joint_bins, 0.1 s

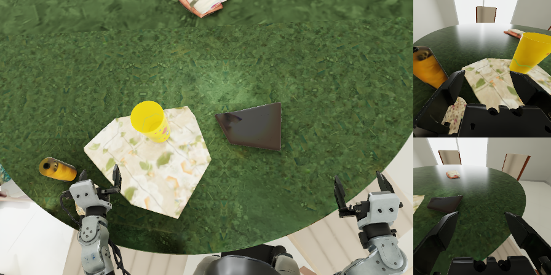R joints -27 -8 -32 -50 -24 72 67, 308 -204 160, 93 27 -26, 27 -96 -2, 82. L joints 17 37 49 -17 -49 29 -10, 228 412 99, 91 31 -27, 33 -94 3, 81. Camera 145 24 866, 27 16 -95, 19 -97 -11

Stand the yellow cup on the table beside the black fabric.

128 128 128 128 128 128 128 255 126 127 126 130 131 126 121 255
